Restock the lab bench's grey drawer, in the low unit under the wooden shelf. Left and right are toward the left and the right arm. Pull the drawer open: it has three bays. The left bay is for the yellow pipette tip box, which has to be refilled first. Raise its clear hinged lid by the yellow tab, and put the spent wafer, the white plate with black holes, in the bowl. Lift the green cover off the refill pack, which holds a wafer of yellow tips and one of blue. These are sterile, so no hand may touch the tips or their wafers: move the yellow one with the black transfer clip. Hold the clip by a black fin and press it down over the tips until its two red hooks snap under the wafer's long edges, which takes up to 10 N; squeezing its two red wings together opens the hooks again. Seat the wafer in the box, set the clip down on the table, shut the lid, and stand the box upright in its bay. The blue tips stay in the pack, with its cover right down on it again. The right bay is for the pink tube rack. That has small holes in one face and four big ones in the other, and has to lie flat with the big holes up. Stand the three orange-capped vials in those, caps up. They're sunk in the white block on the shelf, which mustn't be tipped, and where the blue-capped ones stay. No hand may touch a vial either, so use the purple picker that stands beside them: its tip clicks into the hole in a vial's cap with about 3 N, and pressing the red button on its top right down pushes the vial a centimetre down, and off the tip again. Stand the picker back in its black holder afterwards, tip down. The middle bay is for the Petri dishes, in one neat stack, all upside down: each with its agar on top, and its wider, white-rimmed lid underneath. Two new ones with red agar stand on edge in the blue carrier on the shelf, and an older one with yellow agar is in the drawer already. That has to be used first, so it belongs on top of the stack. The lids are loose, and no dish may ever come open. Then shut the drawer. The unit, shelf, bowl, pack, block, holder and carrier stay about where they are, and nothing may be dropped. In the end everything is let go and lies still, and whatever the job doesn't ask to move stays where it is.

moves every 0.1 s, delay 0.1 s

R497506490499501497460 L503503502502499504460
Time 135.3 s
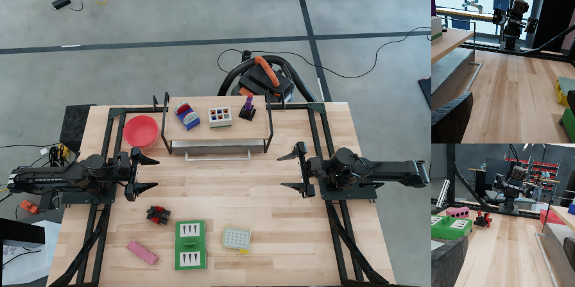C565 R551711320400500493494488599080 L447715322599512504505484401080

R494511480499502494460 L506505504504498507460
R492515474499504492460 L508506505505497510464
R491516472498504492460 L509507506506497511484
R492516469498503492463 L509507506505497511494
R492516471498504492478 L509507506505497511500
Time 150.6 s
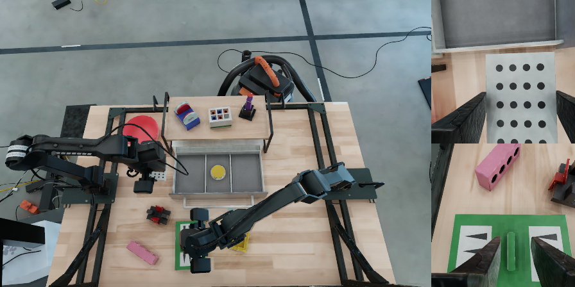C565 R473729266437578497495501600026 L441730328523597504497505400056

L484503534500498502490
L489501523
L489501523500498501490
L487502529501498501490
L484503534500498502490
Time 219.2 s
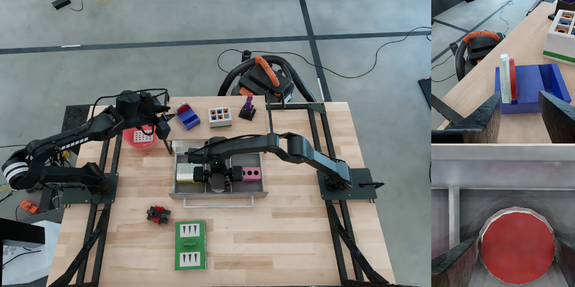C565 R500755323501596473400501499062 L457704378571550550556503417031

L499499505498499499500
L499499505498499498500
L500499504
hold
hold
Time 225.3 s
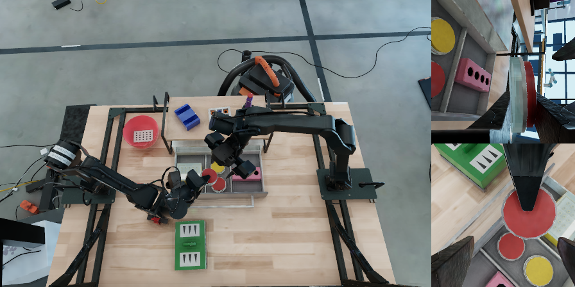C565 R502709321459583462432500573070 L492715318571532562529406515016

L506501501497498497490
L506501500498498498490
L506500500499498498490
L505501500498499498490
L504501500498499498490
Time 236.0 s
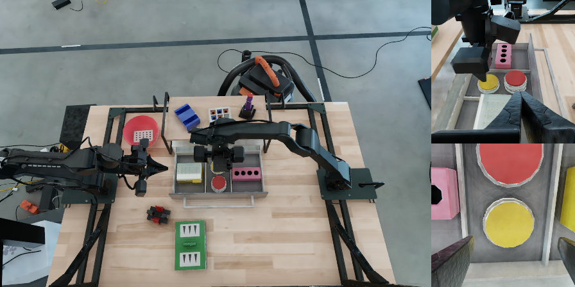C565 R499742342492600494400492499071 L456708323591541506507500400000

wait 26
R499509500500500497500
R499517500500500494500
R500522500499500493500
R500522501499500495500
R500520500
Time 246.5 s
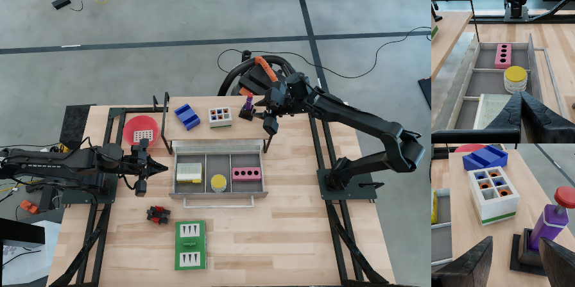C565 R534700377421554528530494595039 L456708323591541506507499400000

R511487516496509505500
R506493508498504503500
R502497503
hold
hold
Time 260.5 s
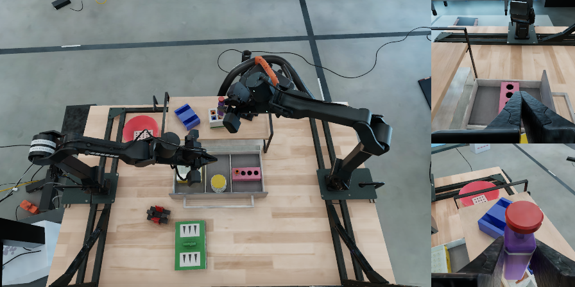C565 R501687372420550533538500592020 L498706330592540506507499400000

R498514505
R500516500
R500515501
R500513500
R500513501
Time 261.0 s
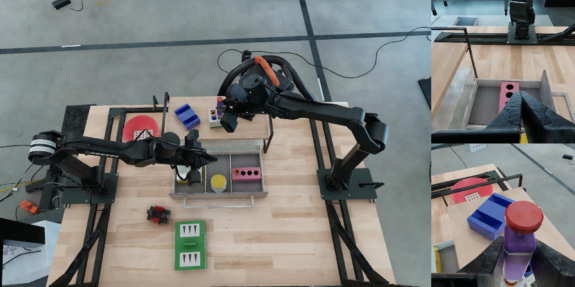C565 R500693375421550535540500592020 L498706330592540506507499400000

R500509500
R500504500
R501492500
R501483500
R501470500
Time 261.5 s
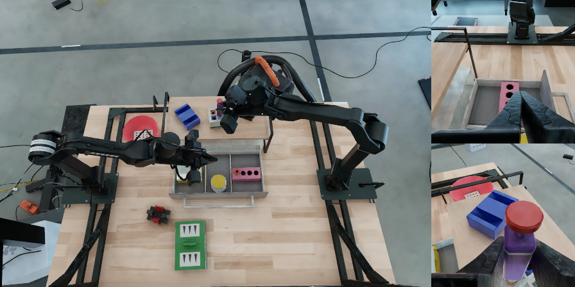C565 R500694375421551535540500592020 L498706330592540506507499400000

R500464500
R500468500
R501475500
R501488501
R500496501
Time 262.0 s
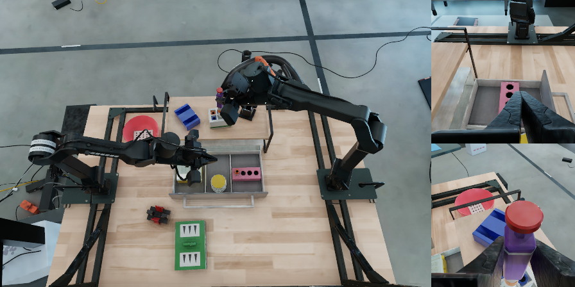C565 R501679375421550534540500592020 L498706330592540506507499400000

hold
hold
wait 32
R506496489500498500490
R511493478500495500490
R514501471500494500490
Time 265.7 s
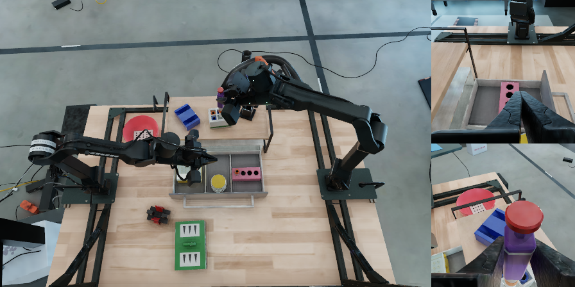C565 R502678372420551533539500592020 L498706330592540506507499400000

R515510469500493500490
R515515470500493499490
R514518473500494500490
R512522474500495500490
R512526475500495500490
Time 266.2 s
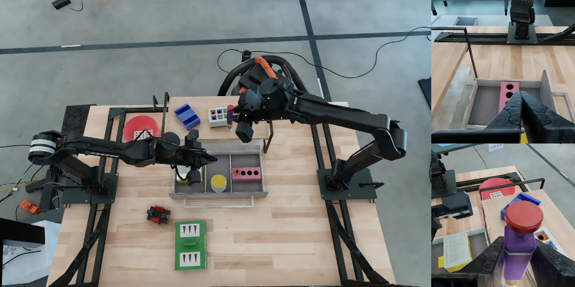C565 R509683358417551525528500596020 L498706330592540506507499400000

R508518484500497500490
R508518485500497500490
R509521481500496500490
R511528476500495500490
R508518485500497500490
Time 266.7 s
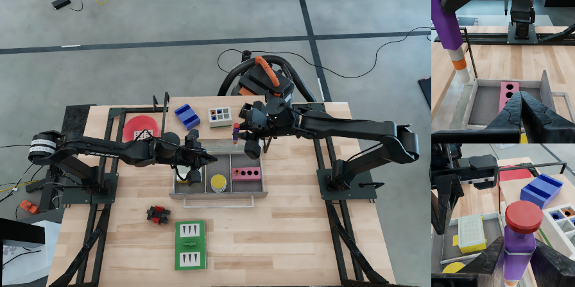C565 R514694348416551519521500598020 L498706330592540506507499400000

R507518485500497500490
R509522482500496500490
R511528476500495500490
R508519485500497500490
R508519485500497500490
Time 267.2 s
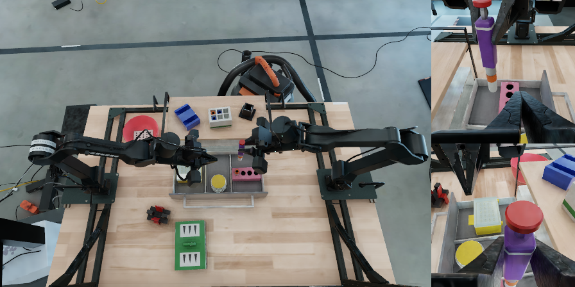C565 R519705339415551513515500599020 L498706330592540506507499400000

R509523482500496500490
R509523483500496500490
R505521490 L510499501
R503523494 L520501502
R501520497 L530501504
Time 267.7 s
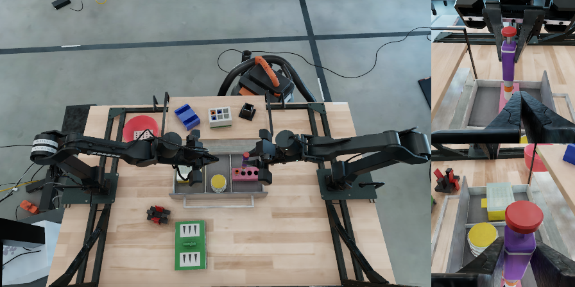C565 R522716332414550509510499599020 L501706330591540506507499400000

R500516499 L535501505
R500510500 L530500504
R500511500 L530499504
R500511500 L533501505
R500508500 L525500503
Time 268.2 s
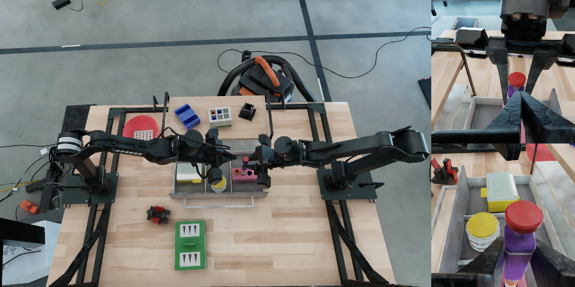C565 R522723332414550509510499599020 L517707332591540506507499400000

R500503500 L518504501
L516508501
L511511501
L505512500
L502514500
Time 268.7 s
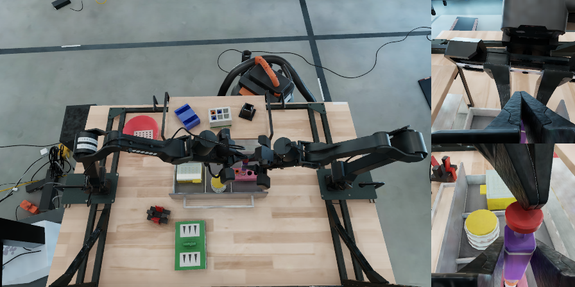C565 R522724332414550509510499599020 L525711333591540506507499400000

L501516500
L500509500
L500504500
L497491500
L494480500
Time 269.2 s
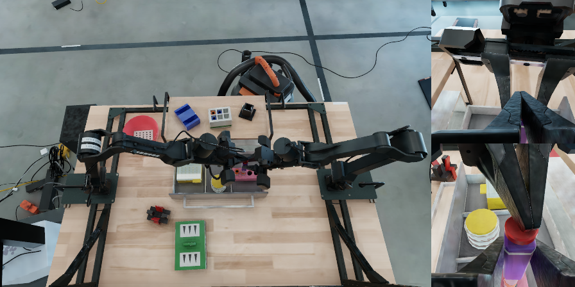C565 R522724332414551509510499599020 L525714333592540506507499400000

L480482498
L469490496
L472496496
R501494500 L474497497
R501489500 L473497497
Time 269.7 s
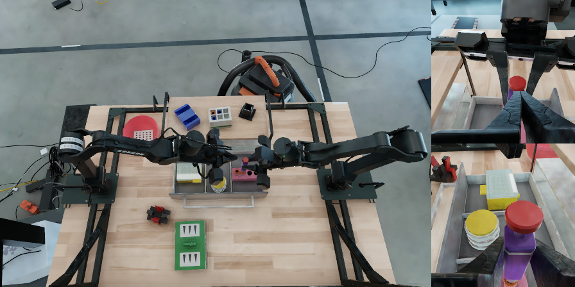C565 R522724332414550509510499599020 L514708332591540506507499400000

R500488500 L474500496
R500490499 L480499497
R500492500 L484499498
R500492500 L487499498
R500491499 L490500499
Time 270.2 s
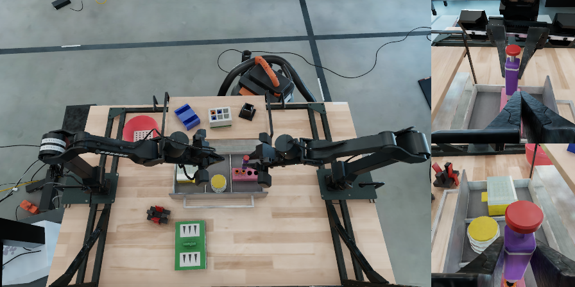C565 R522719332414550509510499599020 L504706330591540506507499400000

R500492500 L492499499
R500495500 L493499499
R500495499 L494499499
R500496499 L494500500500499501500
R500495500 L495501499
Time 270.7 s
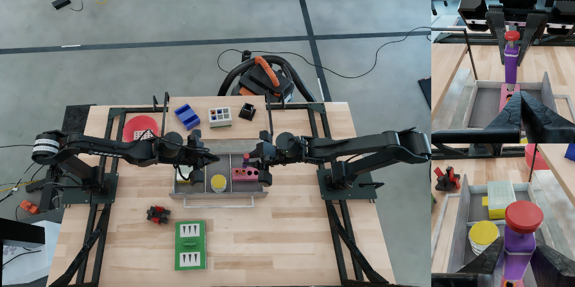C565 R522715332414550509510499599020 L500706330591540506507499400000

R500496500 L495499499
R500497500 L496500500
R500498500 L498499500
hold
hold
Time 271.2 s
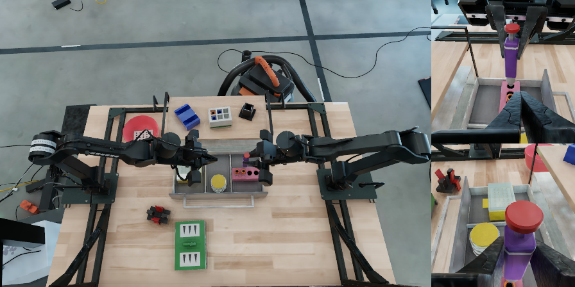C565 R522714332414550509510499599020 L498706330591541507508499400000

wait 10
R494492510
R489484520500503500490
R482475532500506500490
R477470538500507500490
R475467544500508500490
R475467543500507500490
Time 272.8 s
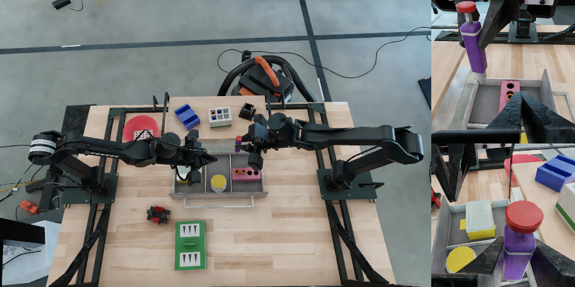C565 R514703346415550517519500598020 L498706330591541507508499400000

R475468544500508500490
R475468544500508500490
R478476539500507500490
R481483532500506500490
R482487529500505500490
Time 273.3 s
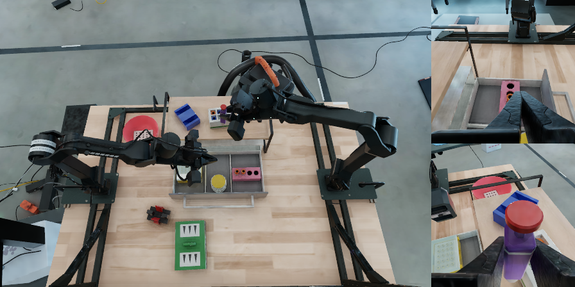C565 R502689366418550527531500595020 L498706330591541507508499400000

R488491520500503500490
R488495521500504500490
R484499527500505500490
R488499521500504500490
R495508510
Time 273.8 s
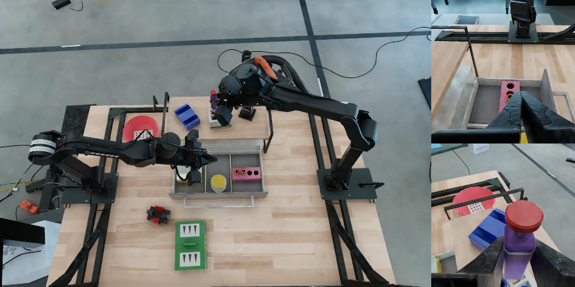C565 R495686379420550533539500592020 L498706330591541507508499400000

R497515502
R498519501
R499517501
R500515500
R500515500
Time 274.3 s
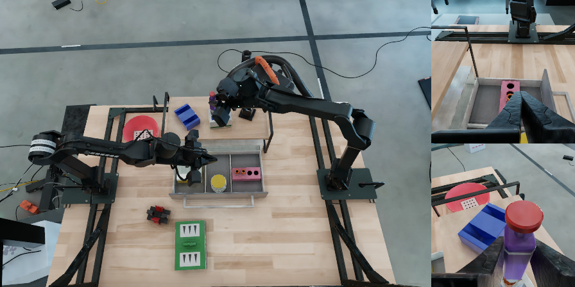C565 R494693381421551534540500592020 L498706330591541507508499400000

R500509500
R500503500
R500493499
R500483499
R500470500
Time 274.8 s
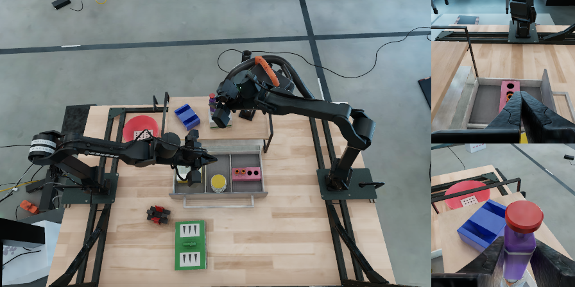C565 R494693380421551534540500592020 L498706330591541507508499400000

R500462500
R501468500
R500474500
R499487500
R500495499
